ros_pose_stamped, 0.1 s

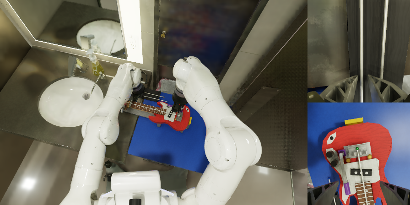R 451 -186 213, 0 0 -100, -90 44 0, 46. L 620 5 23, 16 -16 -97, 94 -27 20, 16. Camera 40 -39 1083, 44 -2 -90, -2 -100 1
right_pose: {position: {x: 0.4513, y: -0.1862, z: 0.2127}, orientation: {x: -0.530, y: 0.848, z: -0.001, w: 0.000}}
right_gripper: {position: 0.0456}
left_pose: {position: {x: 0.6196, y: 0.0052, z: 0.0233}, orientation: {x: 0.798, y: 0.592, z: 0.017, w: 0.113}}
left_gripper: {position: 0.0162}

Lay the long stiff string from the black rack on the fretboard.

right_gripper: {position: 0.0461}
left_pose: {position: {x: 0.6186, y: 0.0065, z: 0.0210}, orientation: {x: 0.798, y: 0.592, z: 0.017, w: 0.109}}
left_gripper: {position: 0.0172}
